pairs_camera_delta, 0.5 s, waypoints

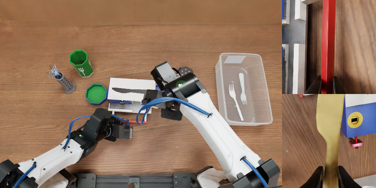R 108 49 712, 8 24 97, 19 -96 22, 18. L -86 116 842, 46 -17 87, -5 98 21, 14. Camera 861, -1 -35 -94

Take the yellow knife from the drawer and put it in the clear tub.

R: position x=+66 y=-4 z=-23 rotation rx=+1.4 ry=+0.3 rz=+4.5 grip=-7 | L: position x=+3 y=-25 z=+9 rotation rx=-0.4 ry=-0.1 rz=-0.2 grip=-6
